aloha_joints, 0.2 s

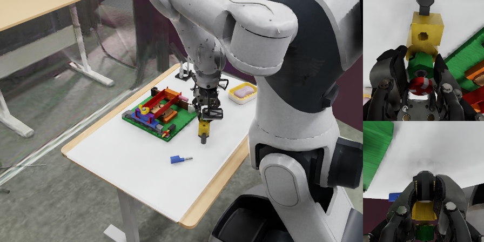R joints -17 -57 -23 -81 113 44 -4, 289 -68 36, -26 43 -87, -86 -52 0, 22. L joints -17 -105 54 -94 132 -23 24, 258 -15 89, 0 0 -100, 82 57 0, 31. Camera -219 846 883, 43 -64 -64, -83 -56 0
[-0.295, -1.840, 0.938, -1.632, 2.303, -0.399, 0.417, 0.25, -0.300, -0.995, -0.398, -1.418, 1.972, 0.766, -0.076, 0.18]

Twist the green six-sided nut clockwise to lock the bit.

[-0.297, -1.842, 0.940, -1.633, 2.308, -0.393, 0.417, 0.46, -0.299, -0.997, -0.397, -1.415, 1.973, 0.767, -0.075, 0.34]
